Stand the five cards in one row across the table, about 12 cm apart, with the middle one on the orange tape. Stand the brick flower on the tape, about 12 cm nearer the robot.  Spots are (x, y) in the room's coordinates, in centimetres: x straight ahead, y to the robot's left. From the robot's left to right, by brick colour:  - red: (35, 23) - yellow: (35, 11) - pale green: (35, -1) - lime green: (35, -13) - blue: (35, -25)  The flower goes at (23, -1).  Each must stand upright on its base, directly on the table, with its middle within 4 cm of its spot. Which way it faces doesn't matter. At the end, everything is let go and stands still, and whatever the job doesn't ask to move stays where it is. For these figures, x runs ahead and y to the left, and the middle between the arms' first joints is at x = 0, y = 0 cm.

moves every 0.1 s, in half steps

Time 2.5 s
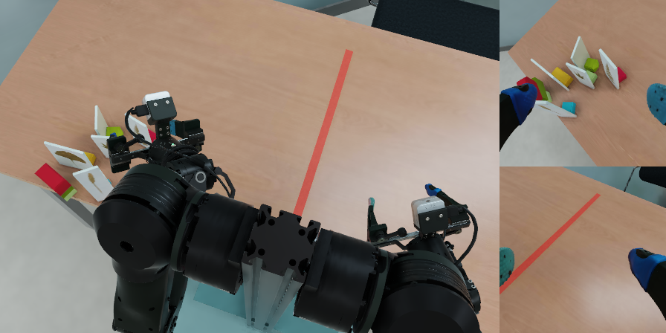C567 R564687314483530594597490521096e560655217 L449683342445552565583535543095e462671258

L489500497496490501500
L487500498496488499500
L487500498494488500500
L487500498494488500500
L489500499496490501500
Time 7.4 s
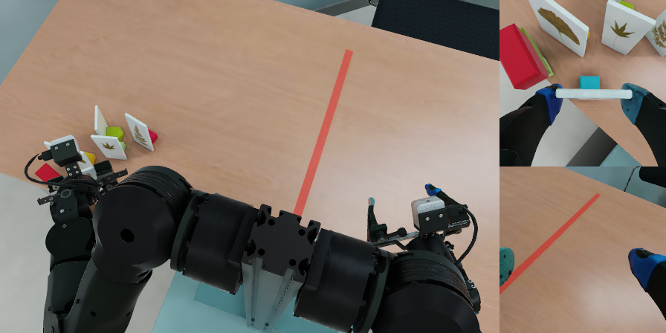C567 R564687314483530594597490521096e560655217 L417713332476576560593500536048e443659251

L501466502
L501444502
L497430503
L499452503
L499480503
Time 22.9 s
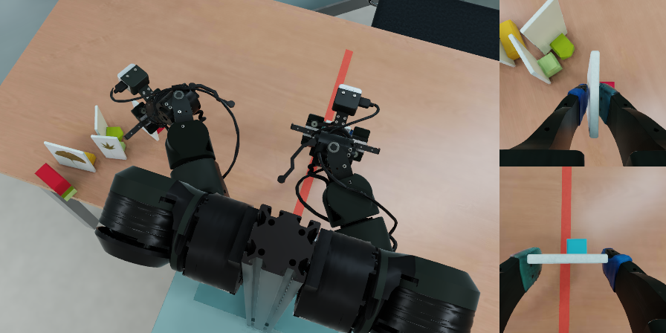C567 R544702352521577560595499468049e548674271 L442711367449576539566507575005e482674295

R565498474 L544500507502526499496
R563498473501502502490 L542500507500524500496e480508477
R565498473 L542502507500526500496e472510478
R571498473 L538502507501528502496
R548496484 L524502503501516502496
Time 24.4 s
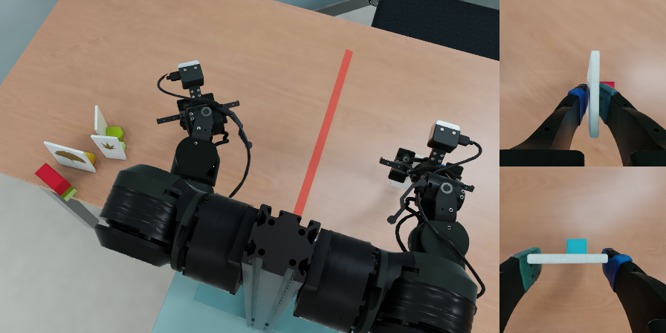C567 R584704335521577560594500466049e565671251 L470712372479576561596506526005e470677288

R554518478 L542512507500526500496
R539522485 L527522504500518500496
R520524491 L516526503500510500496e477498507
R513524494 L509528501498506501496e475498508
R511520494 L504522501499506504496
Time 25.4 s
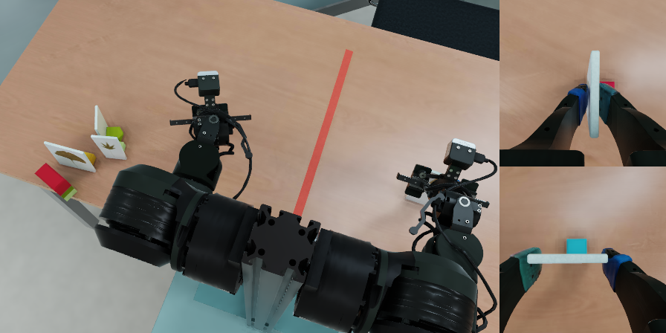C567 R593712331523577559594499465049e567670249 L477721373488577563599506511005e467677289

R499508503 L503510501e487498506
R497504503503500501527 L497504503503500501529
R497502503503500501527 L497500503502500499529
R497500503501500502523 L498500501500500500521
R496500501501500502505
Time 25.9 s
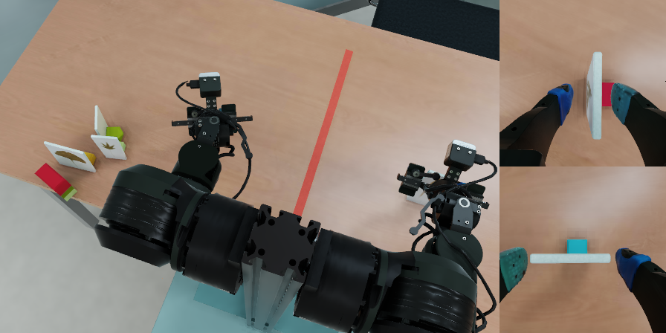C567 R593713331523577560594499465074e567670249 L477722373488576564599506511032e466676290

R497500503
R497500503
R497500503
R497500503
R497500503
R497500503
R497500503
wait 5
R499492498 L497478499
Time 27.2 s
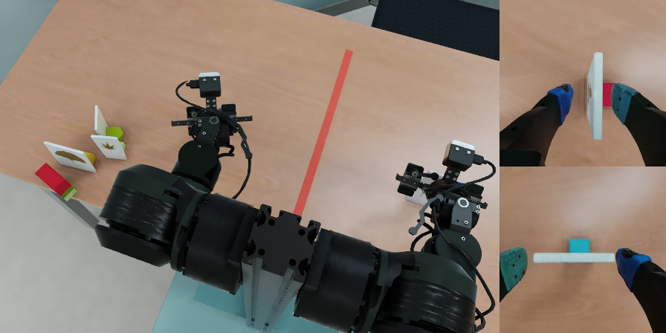C567 R592713331522577560594500465074e566670249 L477722373488576563599506511032e466676290

R499482498 L496454499500498500500
R502478499 L483432499502492499500
R504478499 L473430494502486499500
R505482496 L468434492502484499500
R506482494 L453448486499478498500
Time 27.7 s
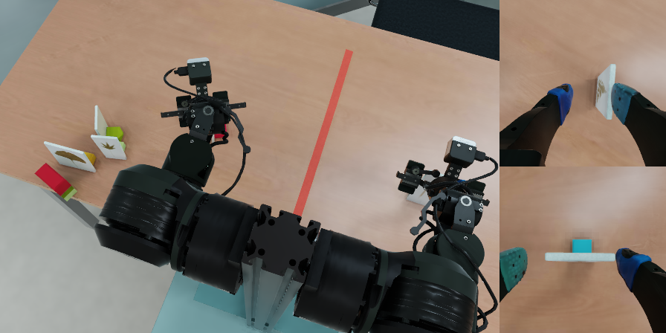C567 R592710331521577560594500466074e567670248 L472708371483577561598506520032e463676289

R507480489 L439458482499472498500
R509482489 L442470483497472499500e513504489
R508480485 L441480481497472499500e523504488
R508480479 L439486476498468494500
R508482480 L446488482499474498500
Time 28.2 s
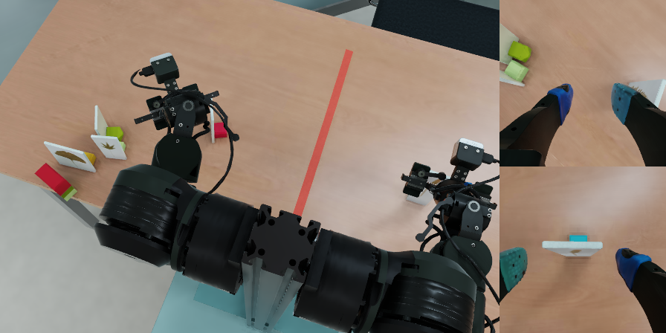C567 R592706328521577560594500466074e568669245 L457702367470579554590506543032e464676288

R508482480 L443492481497474499500
R508480479 L434494477497470497500e521502499
R506482481 L441494481499472498500e529504499
R506480479 L451504478498472494500
R506474475 L443508479498470494500
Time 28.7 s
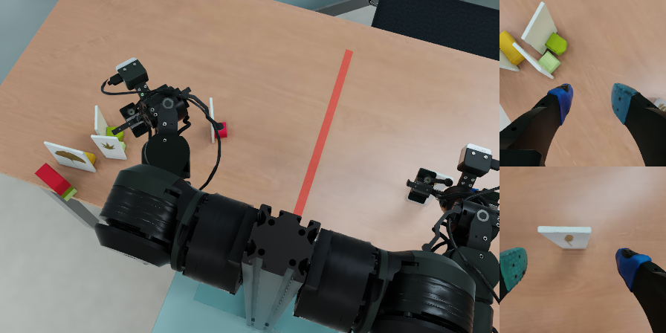C567 R593702323521577560594501466074e568667241 L443701362460580544578505562032e466677288

R508476479 L445508480499474496500
R506476481 L443510481497474499500e518500511
R507474477 L436514477497470497500e525500517
R508476479 L448514481499472496500
R508478479 L448514481499472496500
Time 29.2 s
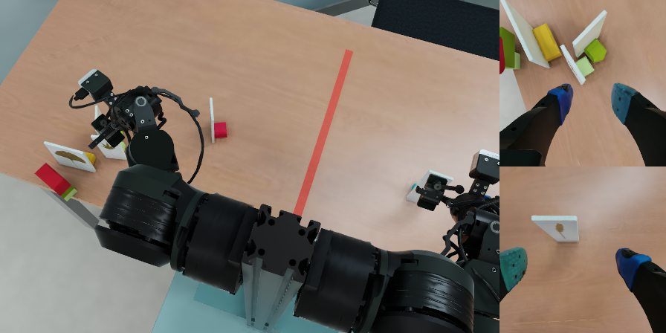C567 R595697318522577560594501465074e569665236 L429704357452582532562505579032e468676291

R505476475 L440516478498470494500
R505478477 L443510479499472496500e511496526
R505480477 L443510481499472498500e514494531
R505482477 L453516484500474494500
R505482477 L451516480499474496500
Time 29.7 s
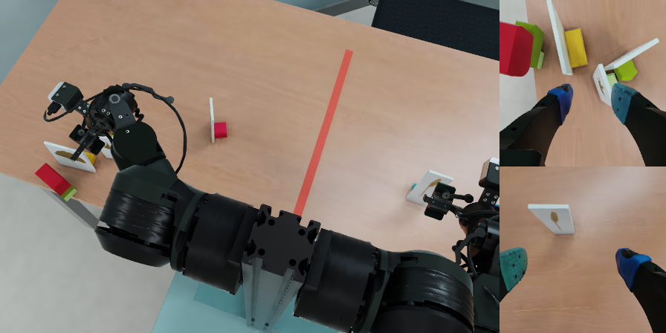C567 R596693313522577560593501464074e568663232 L415707352448583520542505591032e468675296

R504488486 L467508490499484498500
R503490489 L477508493499488498500e515492527
R503490489 L476506491499488498500e519490532
R503488491 L479508492501486496500
R501490491 L483508493501490496500
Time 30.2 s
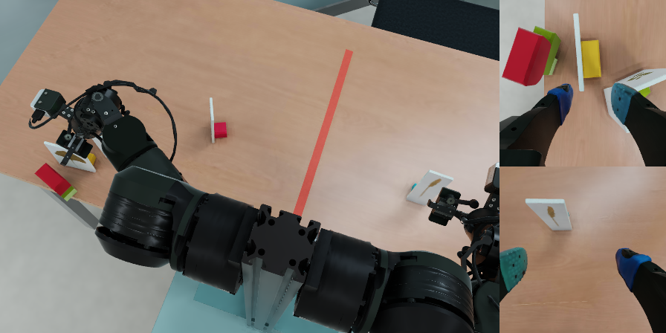C567 R596691310522577560593501464074e568662229 L408708350448584514532505595032e469674301

R502492493 L483506493501492497500
R502494493 L485504494500492500500e509492520
R502494493 L488506496499492498500e512490523
R500492494 L491506499501492496500
R500492494 L490506495501492497500
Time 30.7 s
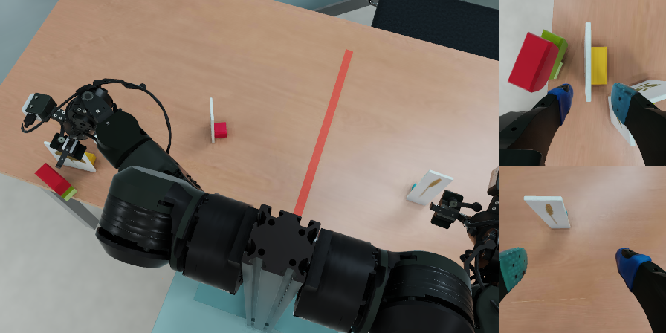C567 R597690308522577560593501464074e568661228 L405709349448585510526504597032e469672305

R501494497 L491502497
L497502499
hold
hold
hold
hold
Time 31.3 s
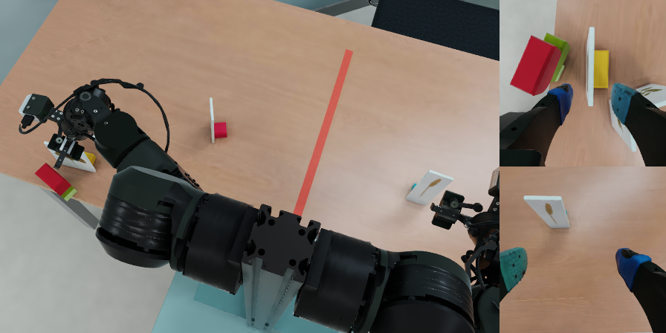C567 R597690308522577560594500465074e568661228 L404709348447584510524504597032e468672305

hold
L490526501
L478550505
L475562500
L475562500
L482548502
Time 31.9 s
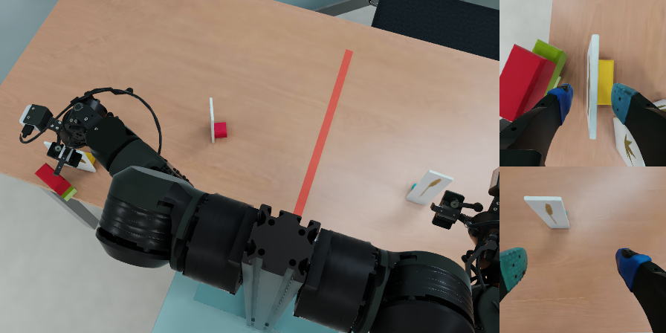C567 R597689308522577560594500465074e568661228 L398721349447584510524504597032e464671306

L487538500
L494520502499502498468
L500508500499502498468
L501500502500502500481
hold
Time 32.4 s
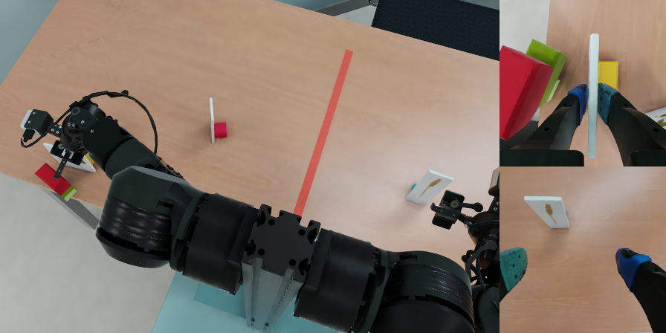C567 R597689308522577560594500465074e568661228 L397724349447585509524504597005e463670307

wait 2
L500476500
L500454500
L497420503e516498510
L499400504e513494515
L516390522504506501496
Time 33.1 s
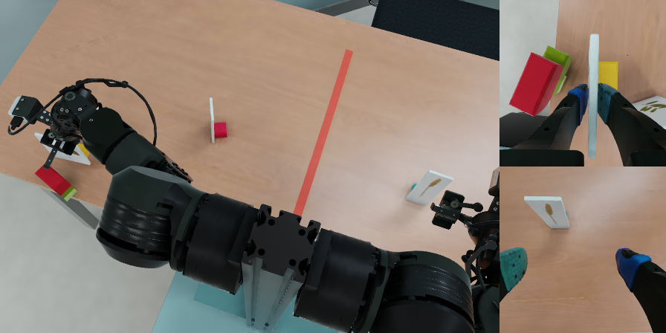C567 R597689308522577560594500465074e568661228 L398709349449585509525505597005e465670309

L526388534503514503496
L518428528503510503496
L504472513
hold
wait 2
L523498507499510498496
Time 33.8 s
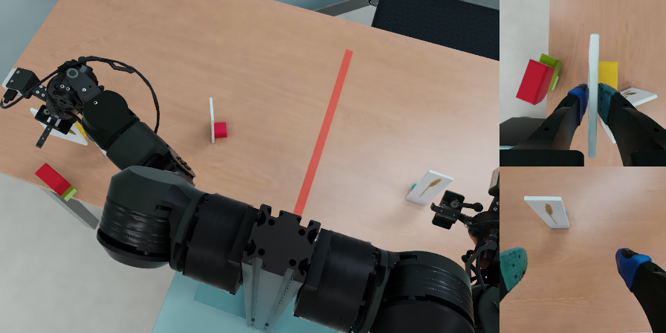C567 R597689308522577560594500465074e568661228 L402697354448585514531504595005e466669311

L545494517499520498496
L563490526500526500496
L568488528501528502496
L564488528501526502496e543502496
L564488528501528502496e541498497
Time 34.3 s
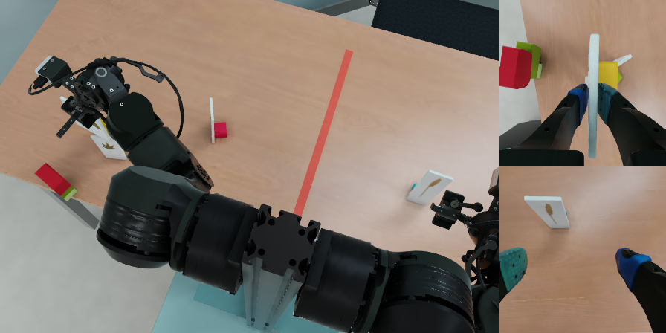C567 R597689308522577560594500465074e568661228 L416696359453585523551505586005e473670308

L567486533504528499496
L565484531502528499496
L567484531502528499496
L569484532503530501496
L569486530502528499496
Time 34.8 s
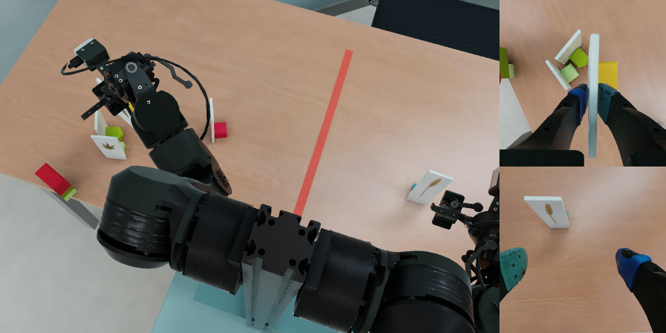C567 R597689308522577560594500465074e568661228 L432693366460585534570504571005e480670307

L570484528502528499496
L570482528502528499496
L569482526502528499496
L569482524502528499496e499504492
L572482521502530499496e495506491
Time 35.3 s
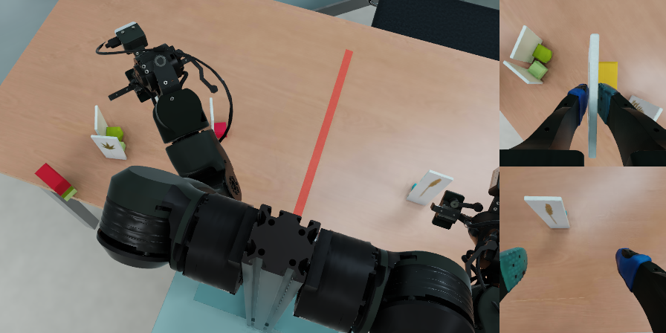C567 R597689308522577560594500465074e568661228 L450690372470585543585503552005e484670306

L564484517501528502496
L566488514501528502496
L576492513500530500496
L573494510502528499496e492506490
L571496506502528499496e483510487
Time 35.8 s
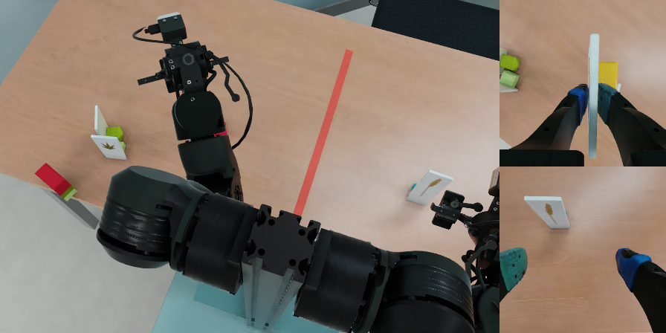C567 R597689308522577560594500465074e568661228 L467688375482585550595503530005e485670304

L569502498501530502496
L566504497501528502496
L569504492500528500496
L574506488500530500496e480510485
L573508486502528499496e470512487
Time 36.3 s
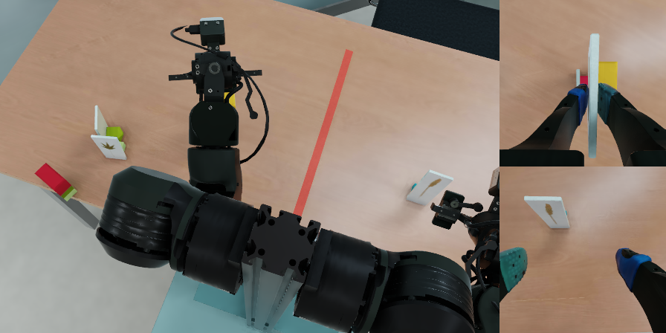C567 R597689308522577560594500465074e568661228 L484689374494585553600503506005e484672300

L563518479501526502496
L561528476501524502496
L567532472500526500496
L548522480500518500496e472508490
L534534482500514500496e458510493
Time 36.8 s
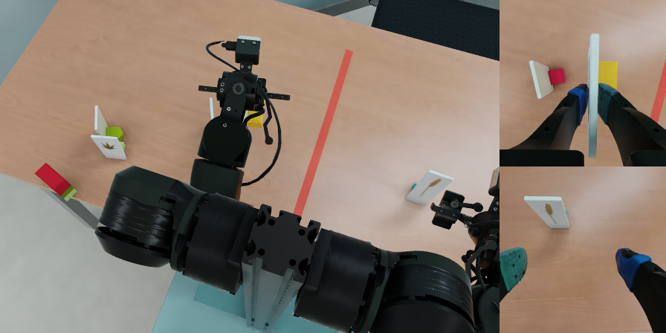C567 R597689308522577560594500465074e568661228 L498694369504584554599503488005e480675295

L525550486501512504496
L536568474496514501496
L529548480497510499496
L520550485497508499496e467504496
L514558491e461502502
